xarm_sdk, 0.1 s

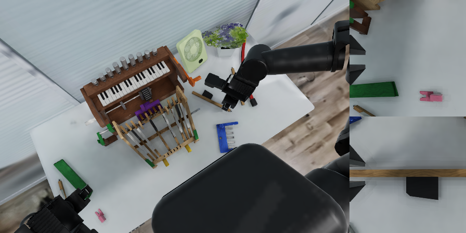R 310 -337 33, 0 0 -100, 50 -87 0, 21. L 285 310 152, 32 -12 -94, -15 97 -17, 15. Camera 163 28 848, 26 -16 -95, -52 -85 0
right.set_servo_cartesian([309.5, -336.9, 32.7, 179.9, -0.2, 29.9])
right.set_gripper_position(169)
left.set_servo_cartesian([284.9, 310.4, 152.4, -169.6, 17.1, -168.4])
left.set_gripper_position(118)

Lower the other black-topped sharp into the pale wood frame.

right.set_servo_cartesian([308.4, -336.9, 26.7, 179.9, 0.0, 29.9])
right.set_gripper_position(162)
left.set_servo_cartesian([285.1, 310.6, 152.4, -169.6, 17.1, -168.4])
left.set_gripper_position(111)
